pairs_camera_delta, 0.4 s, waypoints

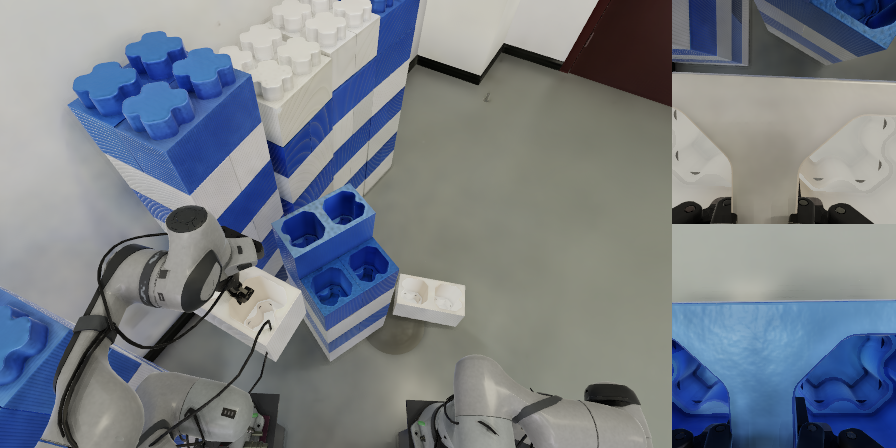R 665 823 1354, 0 55 84, -51 72 -47, 35. L -253 183 909, 1 55 83, 89 37 -26, 28. Camera 1752, -1 -55 -83

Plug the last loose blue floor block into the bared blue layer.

R: position x=+0 y=-20 z=-27 rotation rx=+0.1 ry=+0.0 rz=-0.1 grip=-34 | L: position x=+0 y=+0 z=-1 rotation rx=+0.1 ry=-0.1 rz=+0.3 grip=-28
